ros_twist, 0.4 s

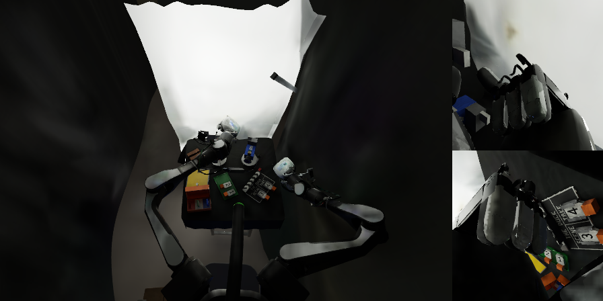R 424 -270 91, 0 1 -100, -92 -40 0, 97, tips 26 133 65, 32 7 74, 21 72 4, 37 72 -9, 51 70 -22. L 593 49 202, 9 -2 -100, 89 -45 9, 25, tips 27 -98 81, 26 -47 83, 14 -73 20, 29 -74 7, 44 -78 -6. Camera -118 18 1182, 54 2 -84, 1 -100 -1

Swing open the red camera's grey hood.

right_twist: {linear: {x: 0.000, y: 0.000, z: 0.000}, angular: {x: 0.00, y: 0.00, z: 0.00}}
right_gripper: {position: 0.097}
right_thumb: {thumb_x: 0.000, thumb_y: 0.000, thumb_z: 0.000}
right_index: {index_x: 0.000, index_y: 0.000, index_z: 0.000}
right_middle: {middle_x: 0.000, middle_y: 0.000, middle_z: 0.000}
right_ring: {ring_x: 0.000, ring_y: 0.000, ring_z: 0.000}
right_little: {little_x: 0.000, little_y: 0.000, little_z: 0.000}
left_twist: {linear: {x: 0.010, y: 0.021, z: 0.003}, angular: {x: -0.01, y: 0.12, z: 0.31}}
left_gripper: {position: 0.031}
left_thumb: {thumb_x: 0.000, thumb_y: 0.000, thumb_z: 0.000}
left_index: {index_x: 0.000, index_y: 0.000, index_z: 0.000}
left_middle: {middle_x: 0.000, middle_y: 0.000, middle_z: 0.000}
left_ring: {ring_x: 0.000, ring_y: 0.000, ring_z: 0.000}
left_little: {little_x: 0.000, little_y: 0.000, little_z: 0.000}
